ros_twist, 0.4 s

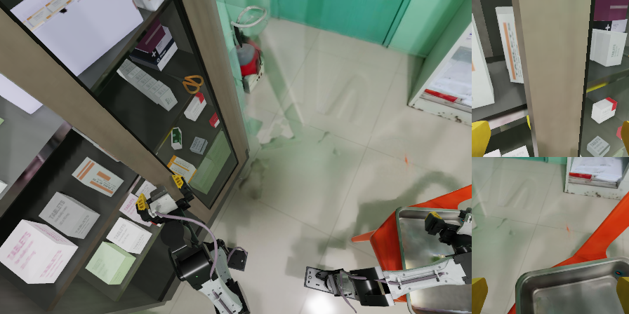R 267 -511 300, 83 -2 -55, -2 -100 0, 94. L 131 356 532, 71 71 -2, 71 -71 -2, 94. Camera -14 -2 1273, 34 20 -92, 23 -97 -13

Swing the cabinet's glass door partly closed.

right_twist: {linear: {x: 0.000, y: 0.000, z: 0.000}, angular: {x: 0.00, y: 0.00, z: 0.00}}
right_gripper: {position: 0.094}
left_twist: {linear: {x: -0.003, y: 0.000, z: 0.000}, angular: {x: 0.01, y: -0.01, z: 0.00}}
left_gripper: {position: 0.094}
